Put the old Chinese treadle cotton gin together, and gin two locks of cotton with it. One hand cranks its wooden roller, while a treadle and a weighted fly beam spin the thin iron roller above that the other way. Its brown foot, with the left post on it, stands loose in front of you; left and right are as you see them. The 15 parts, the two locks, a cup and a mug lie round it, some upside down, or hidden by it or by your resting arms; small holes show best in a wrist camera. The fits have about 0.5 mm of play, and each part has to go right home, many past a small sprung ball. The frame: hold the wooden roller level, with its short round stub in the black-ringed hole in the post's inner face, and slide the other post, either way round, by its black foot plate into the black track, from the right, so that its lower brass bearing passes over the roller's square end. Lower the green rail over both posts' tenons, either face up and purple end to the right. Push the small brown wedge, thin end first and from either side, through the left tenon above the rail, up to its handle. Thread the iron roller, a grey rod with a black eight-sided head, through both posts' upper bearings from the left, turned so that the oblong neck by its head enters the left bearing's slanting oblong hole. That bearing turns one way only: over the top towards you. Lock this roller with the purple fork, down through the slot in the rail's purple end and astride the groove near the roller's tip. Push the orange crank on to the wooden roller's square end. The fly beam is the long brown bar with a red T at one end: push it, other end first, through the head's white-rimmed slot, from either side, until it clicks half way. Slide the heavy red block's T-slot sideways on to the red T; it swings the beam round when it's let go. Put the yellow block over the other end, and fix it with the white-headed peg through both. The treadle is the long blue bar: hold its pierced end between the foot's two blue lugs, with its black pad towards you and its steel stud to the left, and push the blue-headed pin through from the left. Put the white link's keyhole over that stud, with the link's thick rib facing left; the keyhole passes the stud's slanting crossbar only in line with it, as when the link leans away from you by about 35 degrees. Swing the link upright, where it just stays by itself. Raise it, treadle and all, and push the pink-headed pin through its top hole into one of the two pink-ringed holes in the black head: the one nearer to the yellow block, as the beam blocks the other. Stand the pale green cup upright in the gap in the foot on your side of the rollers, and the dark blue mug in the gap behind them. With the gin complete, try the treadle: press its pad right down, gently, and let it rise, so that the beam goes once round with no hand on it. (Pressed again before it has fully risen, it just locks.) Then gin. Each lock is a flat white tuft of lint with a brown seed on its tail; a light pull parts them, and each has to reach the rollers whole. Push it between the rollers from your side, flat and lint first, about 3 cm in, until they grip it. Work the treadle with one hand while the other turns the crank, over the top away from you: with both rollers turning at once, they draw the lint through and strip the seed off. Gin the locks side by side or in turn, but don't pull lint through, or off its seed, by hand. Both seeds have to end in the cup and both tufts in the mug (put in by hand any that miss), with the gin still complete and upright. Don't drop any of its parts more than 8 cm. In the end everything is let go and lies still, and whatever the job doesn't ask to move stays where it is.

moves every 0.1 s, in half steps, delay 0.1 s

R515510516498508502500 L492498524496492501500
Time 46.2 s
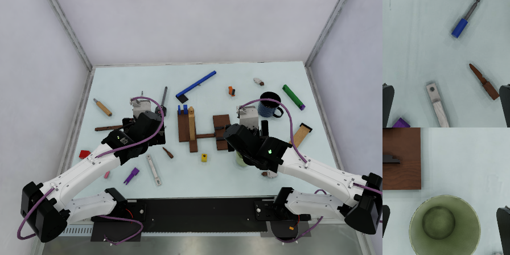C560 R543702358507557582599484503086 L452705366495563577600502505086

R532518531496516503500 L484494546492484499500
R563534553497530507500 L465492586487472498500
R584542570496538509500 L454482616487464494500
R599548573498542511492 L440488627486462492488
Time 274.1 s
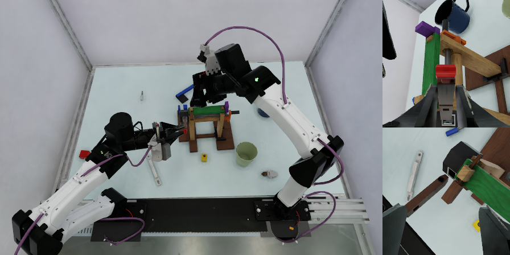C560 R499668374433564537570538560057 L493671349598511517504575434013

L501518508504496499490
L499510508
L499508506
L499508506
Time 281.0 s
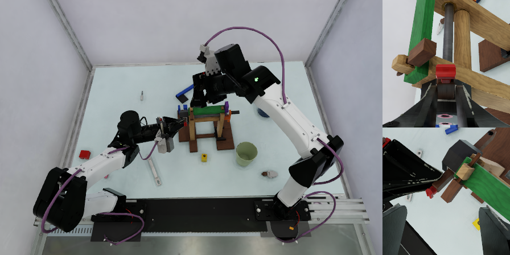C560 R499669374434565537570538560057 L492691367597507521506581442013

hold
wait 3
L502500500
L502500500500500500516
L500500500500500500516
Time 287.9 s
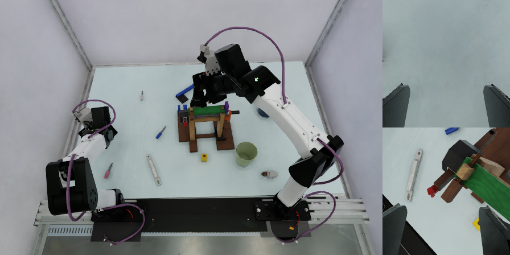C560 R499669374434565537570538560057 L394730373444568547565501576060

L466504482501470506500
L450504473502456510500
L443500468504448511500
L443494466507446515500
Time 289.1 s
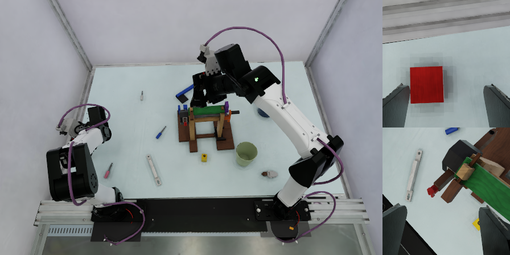C560 R499669374434565537570538560057 L375729361415552511513501599060

L489492486499490508500
L494494489499494506500
L496498491497496505500
L496498491
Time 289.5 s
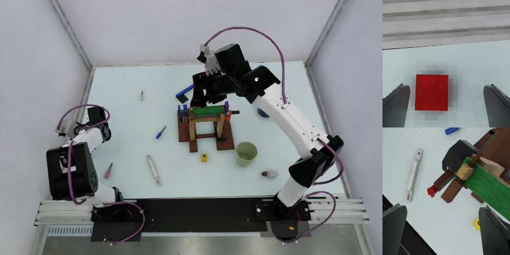C560 R499669374434565537570538560057 L374728360413549508508499600060

L499500492
L499500492
L499500494
hold
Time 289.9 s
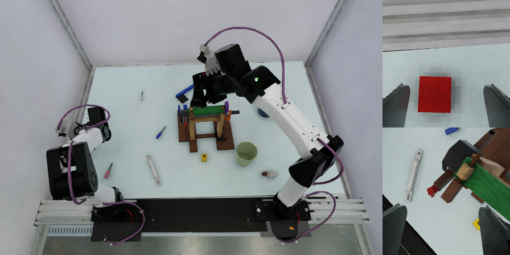C560 R499669374434565537570538560057 L373727359412548506507500600060

hold
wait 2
L501514496
L501526492500504500500
L500536488500506500500
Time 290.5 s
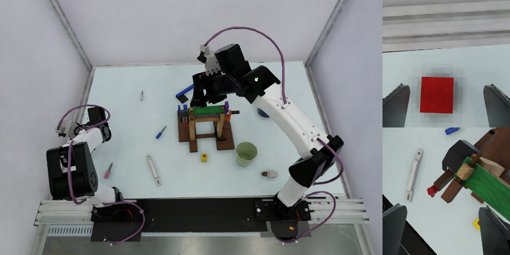C560 R499669374434565537570538560057 L373727359412548506507501600060

L499544484500506498500
L498532490500506498500
L500528500502506498500
L503530504504506497500
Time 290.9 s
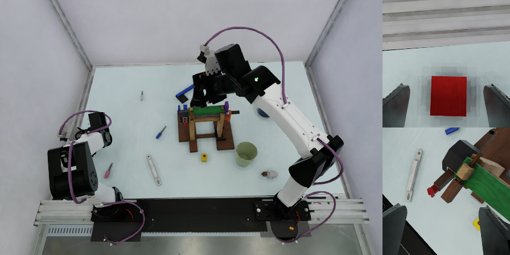C560 R499669374434565537570538560057 L373732356412547506508502600060

L504534501502506498500
L504530499
L504526501
L503524504
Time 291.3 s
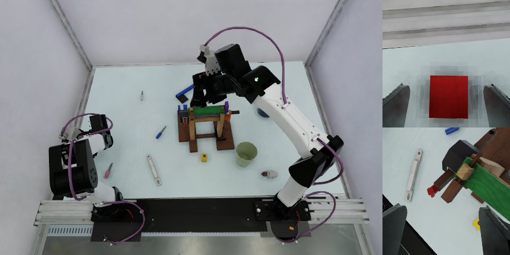C560 R499669374434565537570538560057 L373735357412546507509502600060

L504530501
L504530499
L504524499
L504516499
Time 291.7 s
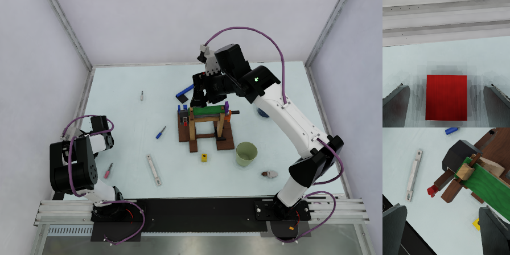C560 R499669374434565537570538560057 L373737357412546507509502600060

L504512499
L506512497
L506514497
L506512497
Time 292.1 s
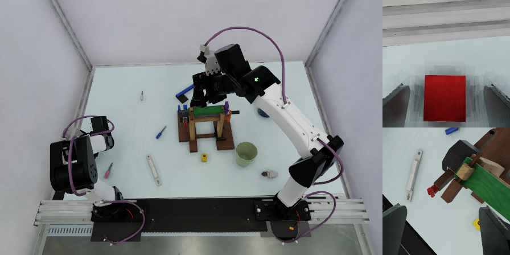C560 R499669374434565537570538560057 L373737357412546508509501600060

L504508501
L503506504
L503504504
L502502502
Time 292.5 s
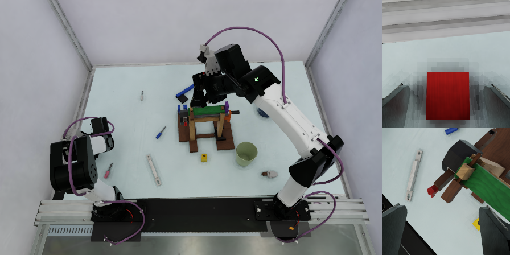C560 R499669374434565537570538560057 L373739357412547509510501599060

hold
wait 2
L500506498
L500512498
L500512498500500500460
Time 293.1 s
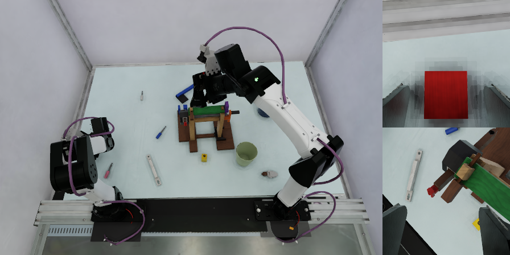C560 R499669374434565537570538560057 L373739357413548509511501599060

L500508500500500500460
L500504498500500500460
L501504496498500498470
L501504496500500498469
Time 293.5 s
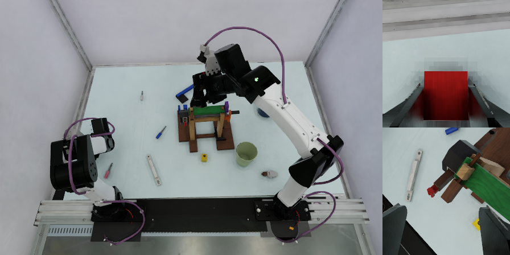C560 R499669374434565537570538560057 L373740357412547510511500599032

L501504496500498498469
L501504496
L501504496
L501504496
L501504496
L501504496
L501504496
L499504496
L501504496
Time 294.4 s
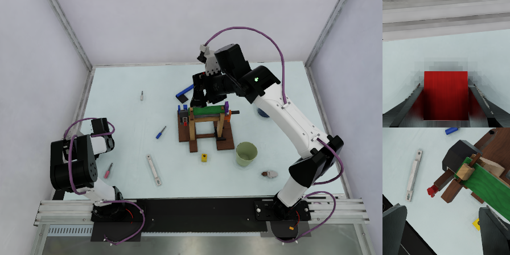C560 R499669374434565537570538560057 L373740357412547509511500599032

L501504496
L501504496
L501504496
L501504496
L502504498
L501486496
L501466496
L509446506498506498490
L515424524500512500490
L531418555505524503490
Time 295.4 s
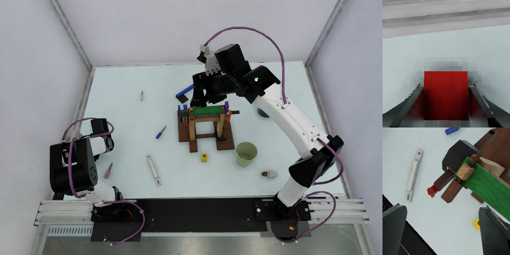C560 R499669374434565537570538560057 L374738354414551508511503599032

L544422575507532507490
L548438570505534507490
L556456569503536506490
L558460573505538507490
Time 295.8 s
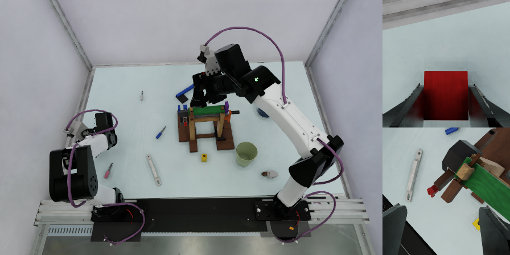C560 R499669374434565537570538560057 L382733362417551521526504596032

L552458572509534506490
L557468575513534506490
L550478572515530505490
L545482569516526507490
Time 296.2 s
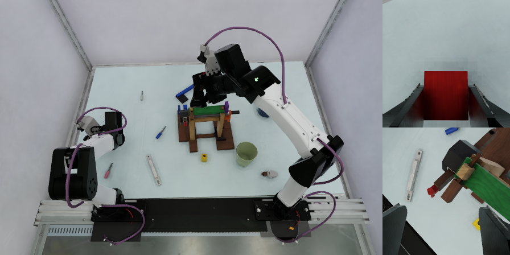C560 R499669374434565537570538560057 L389733368421552532540505592032

L535498557513522506490
L522506543513514506490
L512504532513510506490
L510500531513506506490
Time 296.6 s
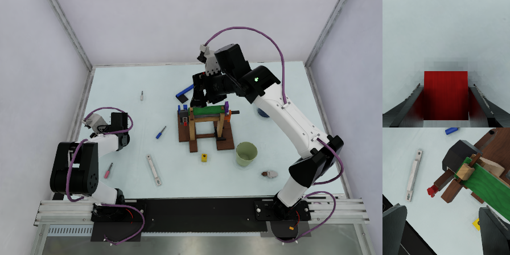C560 R499669374434565537570538560057 L394737372424552539548505588032

L508494533515506505490
L506492531515504505490
L505488528513504506490
L505488528513504504490
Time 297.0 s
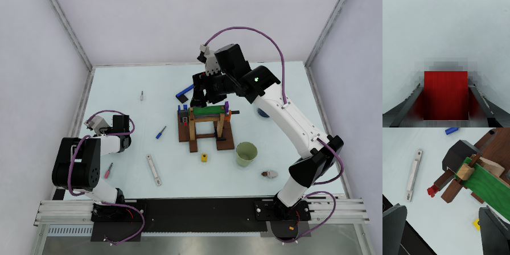C560 R499669374434565537570538560057 L394740373424551541549503587032

L504492524509504504490
L504498522509504504490
L506502519507504505490
L505502515505504503490
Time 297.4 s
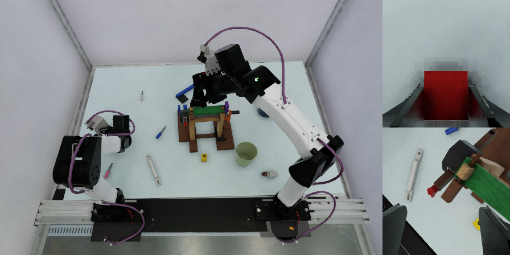C560 R499669374434565537570538560057 L394740375424549542549501587032

L506500511503504504490
L508500509
L507500507
L507500507
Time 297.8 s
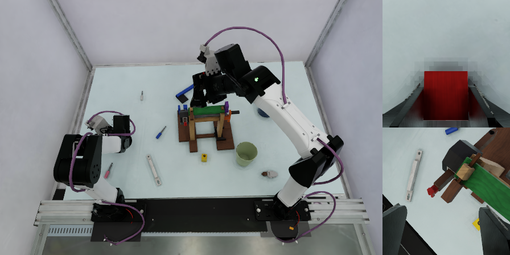C560 R499669374434565537570538560057 L394740375423548542548501588032

L507500507
L507500507
L507502507
L507502505
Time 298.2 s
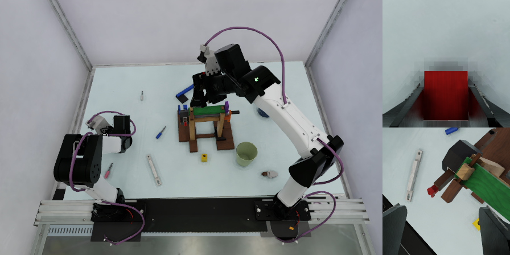C560 R499669374434565537570538560057 L394740376423547543549501587032

L507502503
L504502501
L504502501
hold
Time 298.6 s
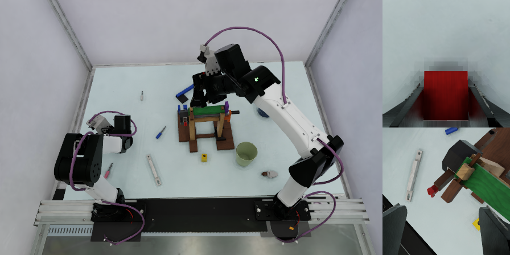C560 R499669374434565537570538560057 L394739376423546544549501587032

hold
L502502500
L500500498
L500500498500500500516
L500500498500500500516
L500500498500500500515
L495502495
L495502493
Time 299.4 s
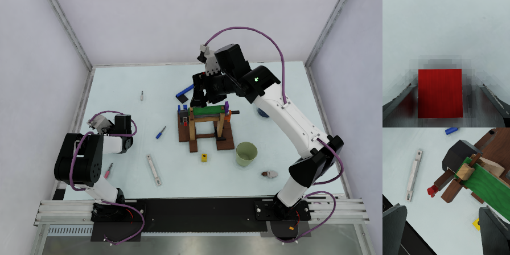C560 R499669374434565537570538560057 L395740377424546545551499586046

L495502493
L495502493
L495480493
L497460492
L497444494496500501500
L495428505498500502500
L495426519492506503500
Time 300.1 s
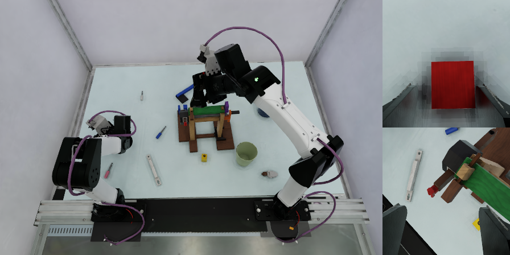C560 R499669374434565537570538560057 L395738374425550543552504586046

L495430527484512503500
L494444523472518503500
L493454520464522503500
L493460516462526501500
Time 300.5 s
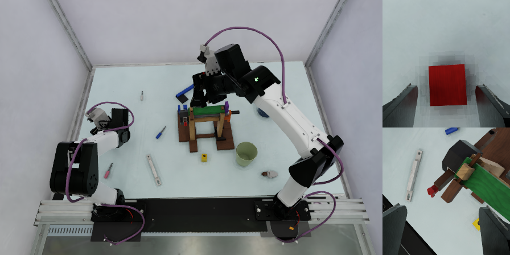C560 R499669374434565537570538560057 L396732376429556542558514580046

L495466515460530501500
L494474513457532500500
L496478511457534498505
L496478513459536497506
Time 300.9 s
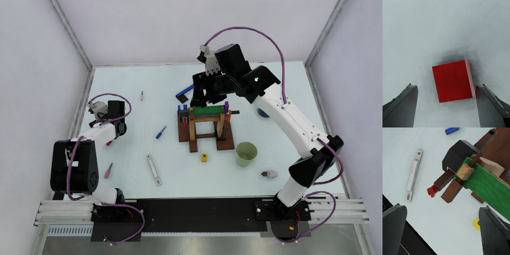C560 R499669374434565537570538560057 L396732377436567538569529566047

L494476513461536497505
L494476513460538495500
L495476515462538495500
L494476513464540492500
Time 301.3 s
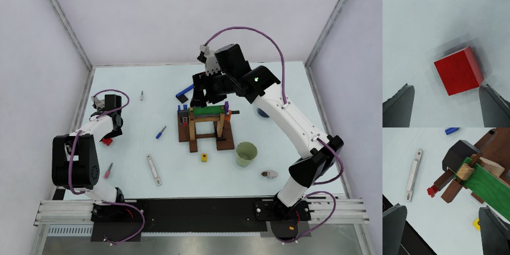C560 R499669374434565537570538560057 L397732376445578532581539545052

L496476513466540492500
L496476513468542490506
L495478515467542488506
L495478515469544485506
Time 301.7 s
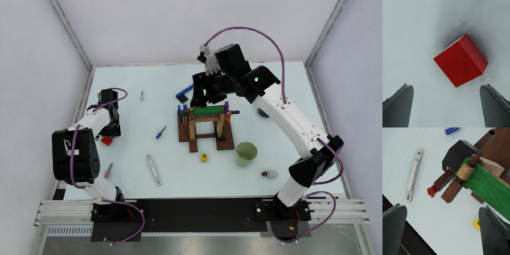C560 R499669374434565537570538560057 L397733376455586525589540524056

L494480513471544485500
L496480513472546483500
L498480513474546482500
L499482514476548480500
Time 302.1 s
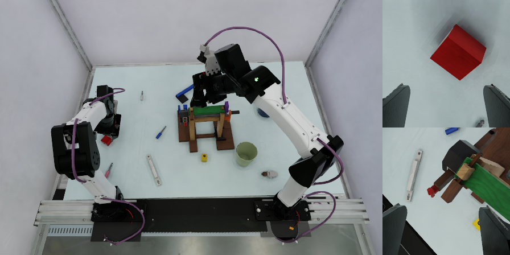C560 R499669374434565537570538560057 L398734375470594516595531496059

L499486514478548478500
L499488514481548475500
L499490516483548473500
L501498518485548472500
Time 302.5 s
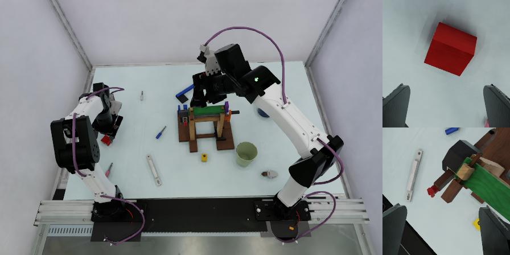C560 R499669374434565537570538560057 L399735375484598508595517473059

L504502520486548470500
L505516517491540475500
L503526516496532480500
L499528518502520487500
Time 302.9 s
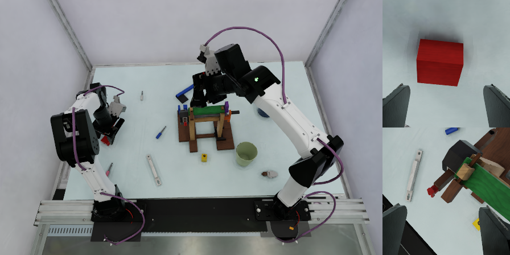C560 R499669374434565537570538560057 L401740375499600500589501455059

L497530519507512493500
L495520519508506497500
L493510520508504501500
L490498524510502500500
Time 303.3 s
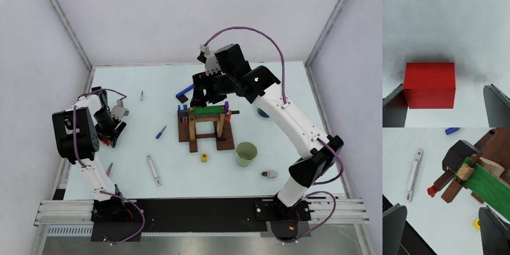C560 R499669374434565537570538560057 L402744374502600498587497450059

L490494522510502500500
L491494520508502501500
L491492518508500501500
L493492516506500501500
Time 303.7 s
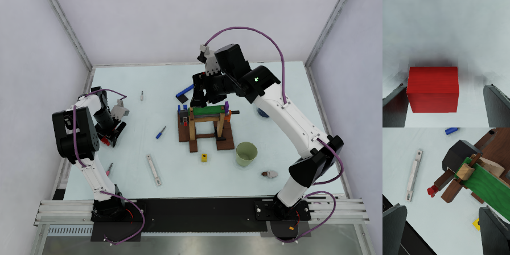C560 R499669374434565537570538560057 L402745375503600499586497450059

L495492515506500501500
L496492513
L498492513
L498492511
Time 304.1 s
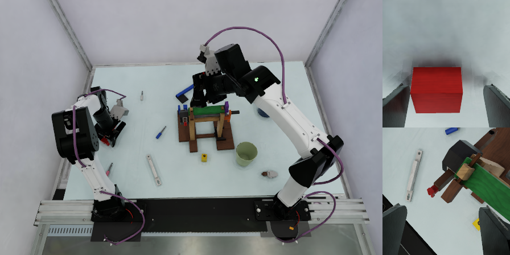C560 R499669374434565537570538560057 L401745376503600500586498450059

L498494509
L499496504
hold
hold
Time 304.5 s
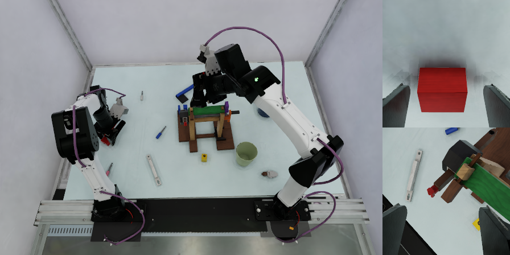C560 R499669374434565537570538560057 L401744377502600501586499450059

hold
L498504498
L494508499500502500500
L494510499
L495510497500502500460
L499508496498502500460
L503508493498502500460
